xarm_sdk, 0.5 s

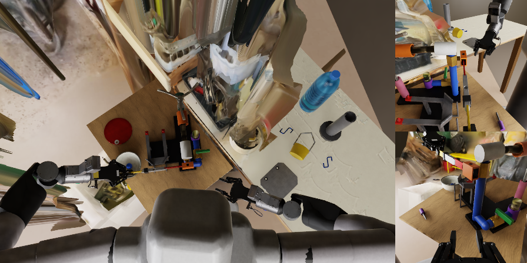R 202 -87 71, 34 91 -26, 94 -35 0, 31. L 228 235 133, 13 -85 -51, -99 -16 0, 3. Camera 46 10 1223, 30 -1 -95, 3 -100 1
right.set_servo_cartesian([201.6, -87.4, 70.8, 179.5, -75.1, 70.0])
right.set_gripper_position(377)
left.set_servo_cartesian([228.1, 234.6, 132.8, 179.6, -59.6, -80.5])
left.set_gripper_position(42)

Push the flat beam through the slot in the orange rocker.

right.set_servo_cartesian([201.7, -87.5, 70.7, 179.7, -75.1, 69.9])
right.set_gripper_position(381)
left.set_servo_cartesian([229.6, 225.4, 133.1, 180.0, -59.8, -81.0])
left.set_gripper_position(0)
